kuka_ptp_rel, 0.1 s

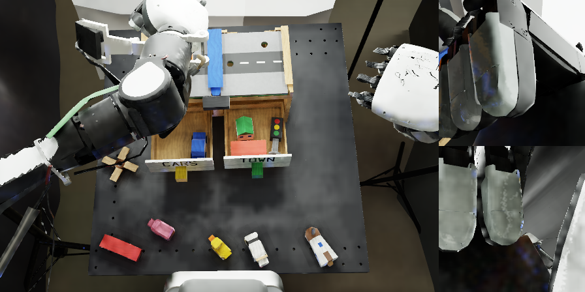R joints 15 -31 55 -129 47 31, 412 -217 209, -12 31 -94, -51 -84 -21, 28, tips 39 99 68, 41 45 73, 22 74 4, 36 74 -10, 49 73 -28. L joints -2 -77 63 69 57 24, 532 112 188, 12 18 -98, 98 -14 10, 46, tips 24 -106 85, 22 -33 87, 23 -73 23, 39 -70 12, 57 -68 2. Camera 129 -10 839, 35 4 -94, 0 -100 -5

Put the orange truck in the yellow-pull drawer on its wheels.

R: GRIP(34.6)
L: PTP_REL {A1 0.09, A2 -2.61, A3 3.90, A4 -1.34, A5 2.29, A6 0.70}
L: GRIP(43.3)
